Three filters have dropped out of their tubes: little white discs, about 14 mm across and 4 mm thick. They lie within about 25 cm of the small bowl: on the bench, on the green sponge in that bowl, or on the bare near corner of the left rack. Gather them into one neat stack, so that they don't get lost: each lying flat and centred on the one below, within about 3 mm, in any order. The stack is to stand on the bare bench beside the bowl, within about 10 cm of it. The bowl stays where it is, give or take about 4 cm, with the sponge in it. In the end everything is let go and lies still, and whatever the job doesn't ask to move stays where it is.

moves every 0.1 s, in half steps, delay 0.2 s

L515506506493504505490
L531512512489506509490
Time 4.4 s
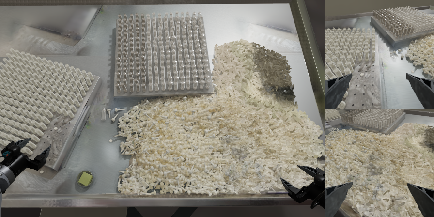C565 R615738295457558569586505550082e600690188 L393734322529556578594500465083e385713196

L562524522482512512485
L579538527478514515490
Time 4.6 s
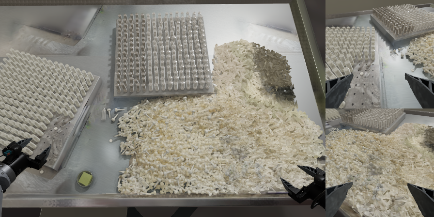C565 R615738295457558569586505550082e600690188 L394735322529558576593501464077e384712198

L595550533475518519485
L598558535473520519489
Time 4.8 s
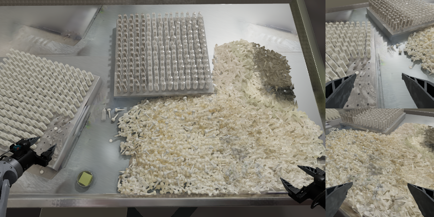C565 R615738295457558569586505550082e600690188 L400738325528565571592502461067e381710203

L597568533471522520484
L591574532469522522489
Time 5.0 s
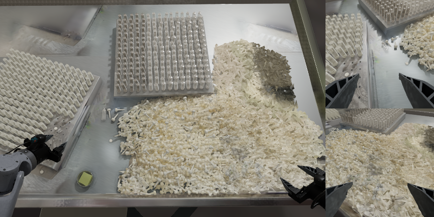C565 R615738295457558569586505550082e600690188 L409743328528573563590504456058e377705212

L585580529467520524485
L581584527466522526490
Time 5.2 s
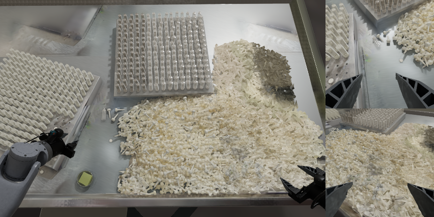C565 R615738295457558569586505550082e600690188 L419750331527580553586505449048e374698225

L578590524466522526485
L573592526468520526489
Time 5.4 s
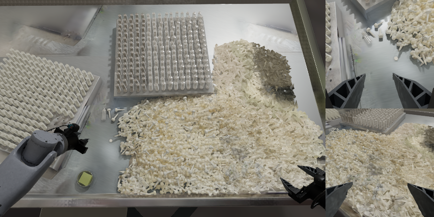C565 R615738295457558569586505550082e600690188 L427758334523588542582505443039e375689241

L562586522471520524491
L552576517471520522500
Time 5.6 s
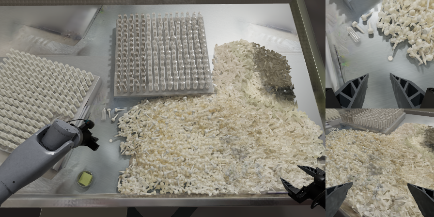C565 R615738295457558569586505550082e600690188 L435766337518594530577505437030e380683257

L537556511473516519500e594472601
L525542507476514517500e594468583
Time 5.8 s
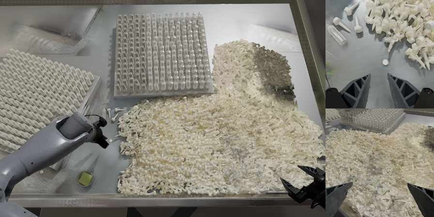C565 R615738295457558569586505550082e600690188 L440774339512597519572505431025e388680271

L509524511482512516500
L505516511486510514500
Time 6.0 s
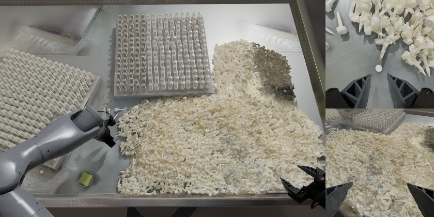C565 R615738295457558569586505550082e600690188 L445780339508599508568501427024e397678281

L502512502493504509500
L500506500e521488511
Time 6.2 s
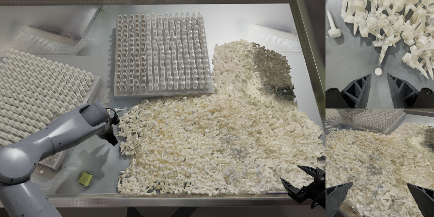C565 R615738295457558569586505550082e600690188 L445782340503600502565500424024e404676286

Le512488504
hold
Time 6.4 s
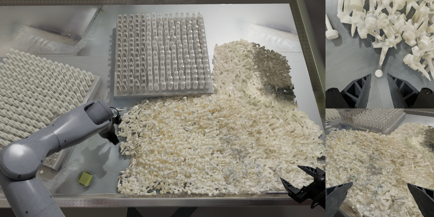C565 R615738295457558569586505550082e600690188 L446783341500600500564500424024e407676288

hold
hold
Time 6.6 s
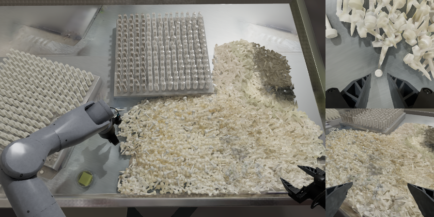C565 R615738295457558569586505550082e600690188 L446783341500600500564500424024e408675289

L500506500
L500514500
L500520500
L500522498e531484512
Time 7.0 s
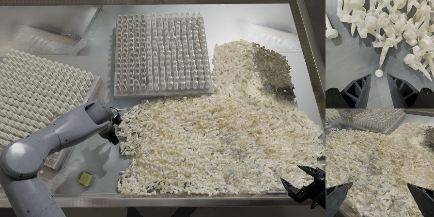C565 R615738295457558569586505550082e600690188 L446783341500600500564500424024e408675289

L500518500e537476513
L492510503
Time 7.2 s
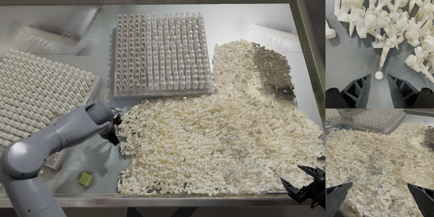C565 R615738295457558569586505550082e600690188 L446785341501600500565500424024e409675289

L496506503
L498506500
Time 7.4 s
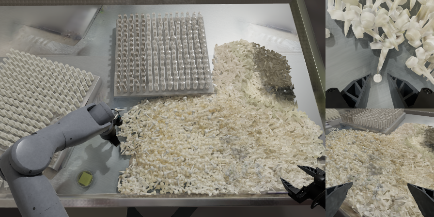C565 R615738295457558569586505550082e600690188 L446787341500600500564500424024e413673291

L498506500e522486505
L498504498e522484505
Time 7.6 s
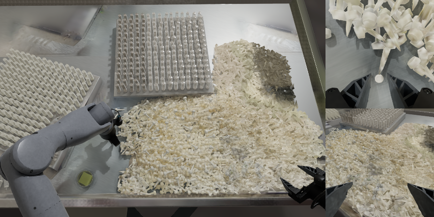C565 R615738295457558569586505550082e600690188 L446787341500600500564500423024e413673291

L496500501
hold
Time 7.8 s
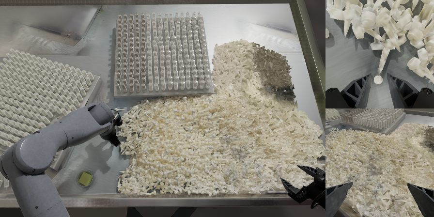C565 R615738295457558569586505550082e600690188 L446788341500600500565500424024e415672291

hold
hold
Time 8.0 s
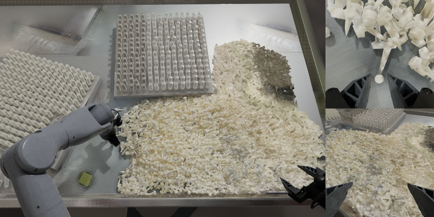C565 R615738295457558569586505550082e600690188 L446788341500600500564500423024e416671292

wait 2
L500500500500500500485
L500500500500500500485
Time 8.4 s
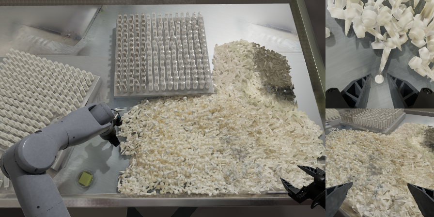C565 R615738295457558569586505550082e600690188 L446788341500600500564500424024e416671292

L500500498500500500491
hold
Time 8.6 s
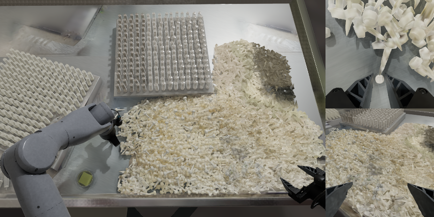C565 R615738295457558569586505550082e600690188 L445788341500600500564500424015e416671292

hold
hold
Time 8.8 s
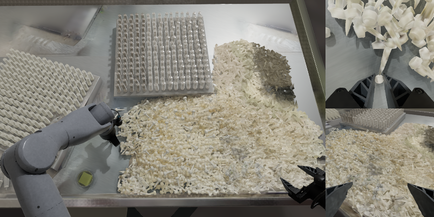C565 R615738295457558569586505550082e600690188 L446788341500600500564500424012e416671292

L500490500500500500506
L500480500
L483470490500508500500
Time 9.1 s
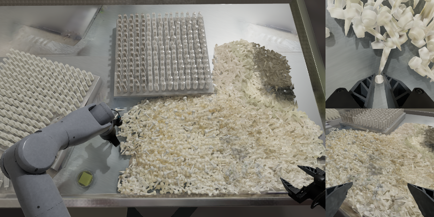C565 R615738295457558569586505550082e600690188 L446788341500600500564500423012e416671291

L465468477500518500500e489454476
L435474455500524500500e471450460
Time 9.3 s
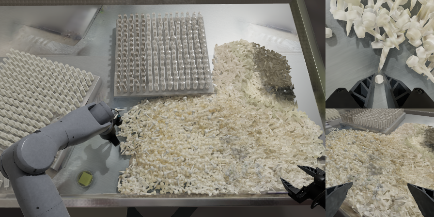C565 R615738295457558569586505550082e600690188 L445786340500600500563500423012e415669291

L413478440500530502500
L402490429498532500500
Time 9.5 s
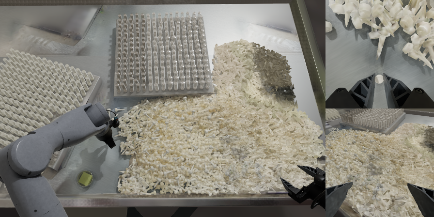C565 R615738295457558569586505550082e600690188 L441783337500600500557500418012e413665288

L402496429500532498500
L410504432500532498500
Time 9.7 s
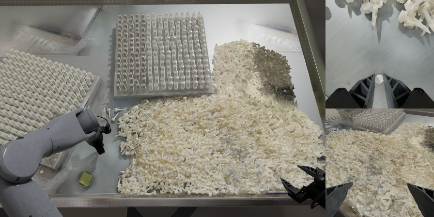C565 R615738295457558569586505550082e600690188 L432781331500600500546500411012e408661282

L421510439500530500500
L447516459498524500500
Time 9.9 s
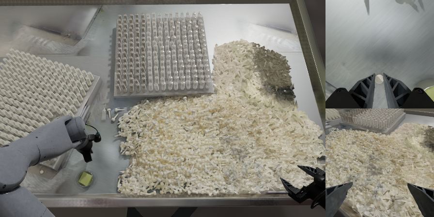C565 R615738295457558569586505550082e600690188 L422781324500600500534500406012e403658277

L467520474498520500500e480510485
L485520488500510500500e484516496
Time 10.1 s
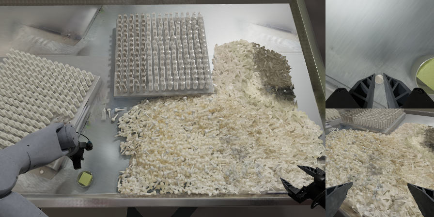C565 R615738295457558569586505550082e600690188 L415783319500600500524500403012e400657273

L497522492
L500518498
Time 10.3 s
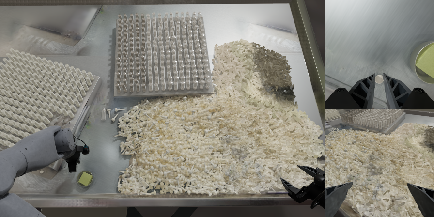C565 R615738295457558569586505550082e600690188 L412784317500600500518500402012e398658272

L500512502
L500506502
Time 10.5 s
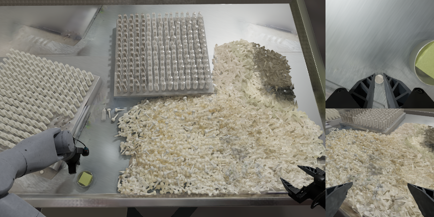C565 R615738295457558569586505550082e600690188 L412786316500600500518500402012e398659272

hold
hold
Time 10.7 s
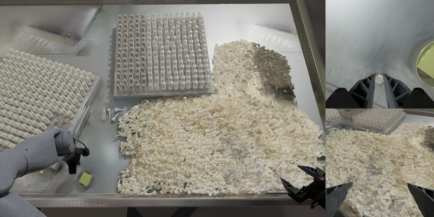C565 R615738295457558569586505550082e600690188 L412787316500600500518500402012e398660272

hold
L502500502500500500514
L500500500500500500511
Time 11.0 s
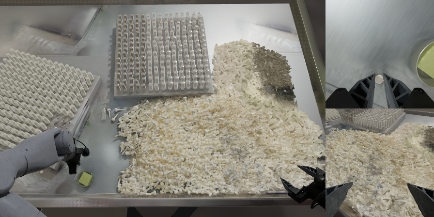C565 R615738295457558569586505550082e600690188 L412787316500600500518500402012e398660272

L500500500500500500507
hold
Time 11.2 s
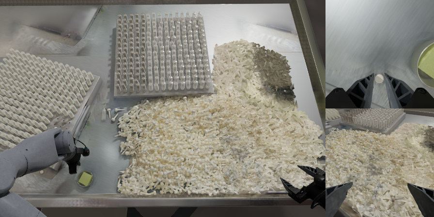C565 R615738295457558569586505550082e600690188 L412787316500600500518500402019e397660272

hold
hold
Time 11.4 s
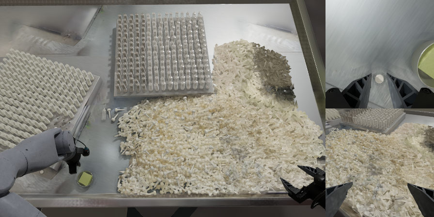C565 R615738295457558569586505550082e600690188 L412787316500600500518500402023e397660272

L500490500
L500480500
L497460506500506500500
L493446509500510500500
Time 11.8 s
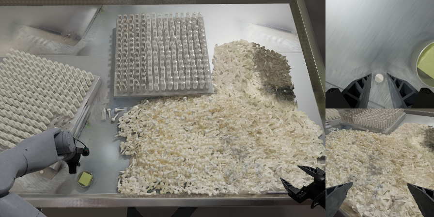C565 R615738295457558569586505550082e600690188 L412786316500600500518500402023e398659272

L477430535502514500500
L460424555502516500500
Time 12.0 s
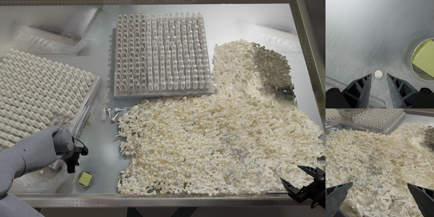C565 R615738295457558569586505550082e600690188 L411782316501600499515499401023e398657270

L441434583504518503500
L433450594504518503500
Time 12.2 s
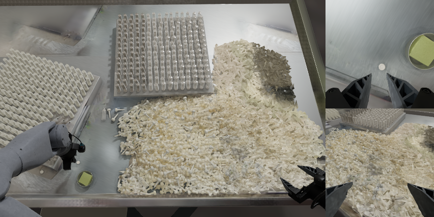C565 R615738295457558569586505550082e600690188 L409776319501600498509498400023e399654269

L431470598502520502500
L431484596502520502500e508554549
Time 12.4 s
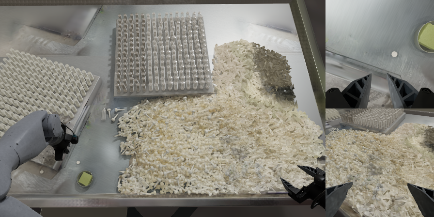C565 R615738295457558569586505550082e600690188 L403769328501600499502499400023e400654270

L441500579502520502500e506558547
L455510563500520500500
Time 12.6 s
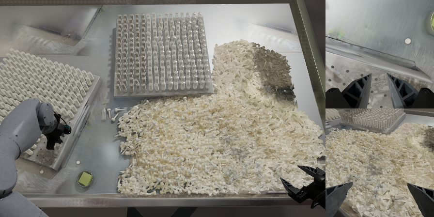C565 R615738295457558569586505550082e600690188 L396766338501600500494500400023e401657274

L468514542498518502500
L478514531500516502500
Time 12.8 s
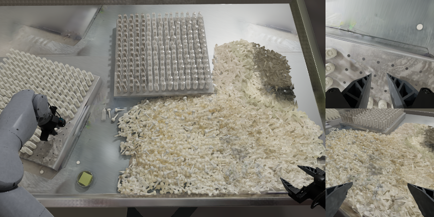C565 R615738295457558569586505550082e600690188 L391766345501600500487500401023e402663278

L488514517500514500500
L495514509500512500500
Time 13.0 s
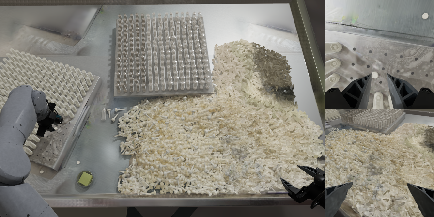C565 R615738295457558569586505550082e600690188 L388767349500600500481500402023e403667282

L499508504500506500500
hold
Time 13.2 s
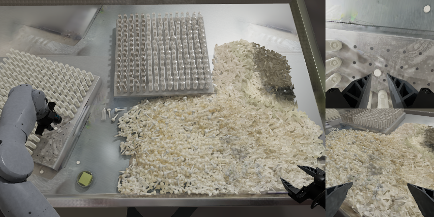C565 R615738295457558569586505550082e600690188 L387769350500600500476500403023e404669283

hold
hold
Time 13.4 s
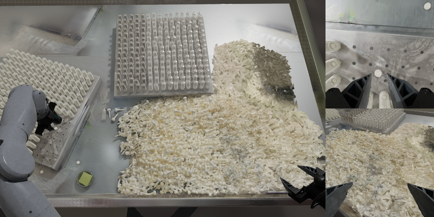C565 R615738295457558569586505550082e600690188 L387770350500600500474500403023e404670284

L502506502
L502514502
L500520502
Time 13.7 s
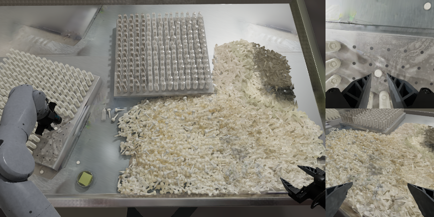C565 R615738295457558569586505550082e600690188 L387770351500600500474500403023e404670284

L500520500
L500516500
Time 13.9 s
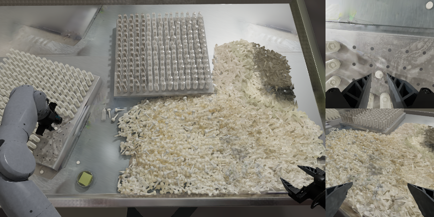C565 R615738295457558569586505550082e600690188 L387771351500600500474500403023e404671284

L502512500
L502508500
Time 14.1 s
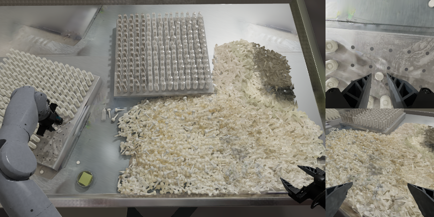C565 R615738295457558569586505550082e600690188 L387773351500600500474500403023e404672285

L500506500
L500504500
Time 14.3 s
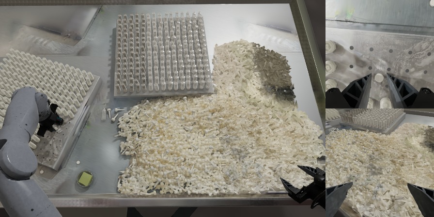C565 R615738295457558569586505550082e600690188 L387774351500600500474500403023e404672285

hold
hold
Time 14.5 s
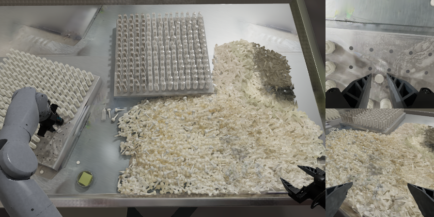C565 R615738295457558569586505550082e600690188 L387775351500600500474500403023e404672285

hold
L500500502500500500486
L500500500500500500486
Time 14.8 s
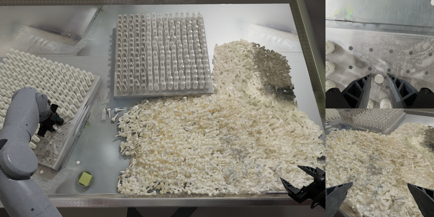C565 R615738295457558569586505550082e600690188 L387775351500600500474500403023e404672285

L502500500500500500492
L502502500500500500495
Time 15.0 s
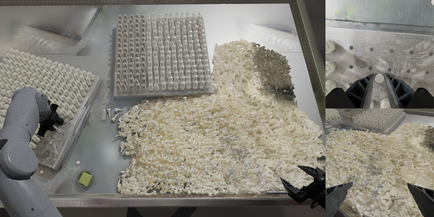C565 R615738295457558569586505550082e600690188 L386775351500600500474500403016e404673285

L500500500500500500495
L500500498500500500495
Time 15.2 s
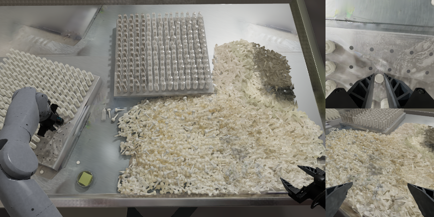C565 R615738295457558569586505550082e600690188 L387775351500600500474500403014e404672285

L500490498
L500480500
L508472485500508500490
L520470470500516500490
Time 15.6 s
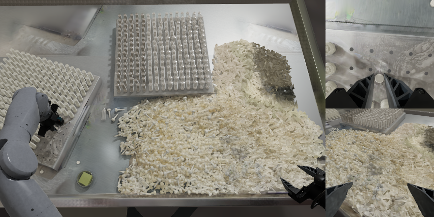C565 R615738295457558569586505550082e600690188 L387774351500600500474500403014e404672285

L540478443500522500504
L554486424502528498500
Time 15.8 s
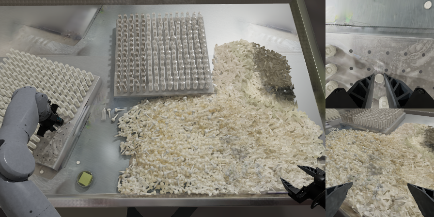C565 R615738295457558569586505550082e600690188 L388771349500600499470499405014e403668283

L565498408500532498490
L567504406500534498490
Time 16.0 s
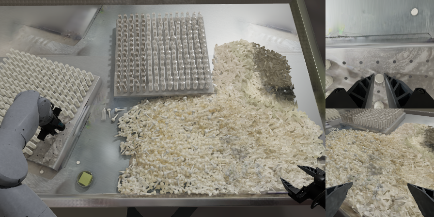C565 R615738295457558569586505550082e600690188 L392770343499600500462499408014e402663278

L566516410500534498504e474474448
L560526415500534498500e475488458
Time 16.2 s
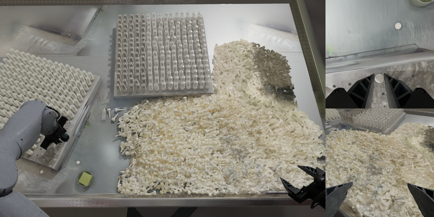C565 R615738295457558569586505550082e600690188 L399770334499600500451500413014e400657273

L547532438498532498490
L532534458498530498490
